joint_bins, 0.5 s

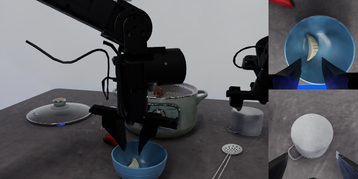R joints 4 105 70 -9 0 0, 498 -275 91, 69 4 -72, 6 -100 0, 78. L joints -60 109 85 -62 -16 -60, 218 1 74, 20 7 -98, -2 -100 -7, 31. Camera -201 -127 306, 93 27 -24, 28 -96 0

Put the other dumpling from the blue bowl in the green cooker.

128 128 128 128 128 128 255 138 143 127 137 135 137 86
